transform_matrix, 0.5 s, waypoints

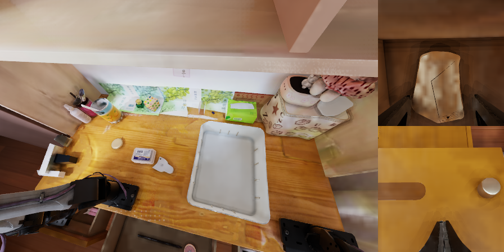R -250 -209 122, 71 0 -71, 0 100 0, 0. L -120 618 56, 2 30 -95, 100 -1 2, 56. Camera 52 5 744, 46 17 -87, 19 -98 -9
right matrix: -0.707 -0.002 0.707 -0.250 0.001 1.000 0.004 -0.209 -0.707 0.003 -0.707 0.122; gripper: 0.000
left matrix: 0.006 1.000 0.024 -0.120 0.953 -0.013 0.302 0.618 0.302 0.021 -0.953 0.056; gripper: 0.056

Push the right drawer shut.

right matrix: -0.687 -0.019 0.726 -0.182 0.013 0.999 0.039 -0.198 -0.726 0.037 -0.686 0.108
left matrix: -0.010 0.999 0.044 -0.127 0.961 -0.002 0.275 0.612 0.275 0.045 -0.960 0.139; gripper: 0.055
